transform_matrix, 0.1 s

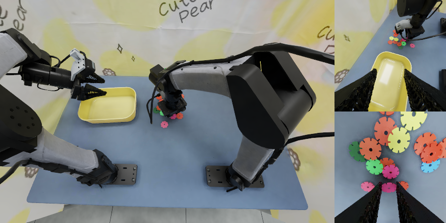R 251 -2 24, -1 0 -100, 50 -86 0, 32. L 285 259 174, 24 -70 -67, -94 -34 1, 59. Camera -9 7 561, 45 2 -89, 2 -100 -1
right matrix: 0.864 0.503 -0.006 0.251 0.503 -0.864 -0.005 -0.002 -0.008 0.001 -1.000 0.024; gripper: 0.032
left matrix: 0.238 -0.940 0.244 0.285 -0.629 -0.340 -0.699 0.259 0.740 0.013 -0.672 0.174; gripper: 0.059

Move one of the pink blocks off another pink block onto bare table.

right matrix: 0.866 0.499 -0.028 0.195 0.498 -0.867 -0.027 -0.029 -0.038 0.009 -0.999 0.021; gripper: 0.025
left matrix: 0.237 -0.941 0.243 0.285 -0.629 -0.340 -0.700 0.259 0.741 0.013 -0.672 0.174
